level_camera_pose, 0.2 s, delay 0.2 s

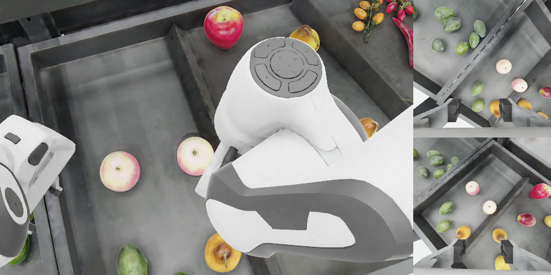R 39 647 268, -13 99 12, 47 -5 88, 48. L -243 653 173, 16 99 1, 51 -9 85, 50. Camera 955, 0 92 40, 100 0 0
R510662317487599512547495588048 L439663293516599501551491585050

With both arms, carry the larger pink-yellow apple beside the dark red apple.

R496676322481597512526493596040 L441677302521598503530491595041
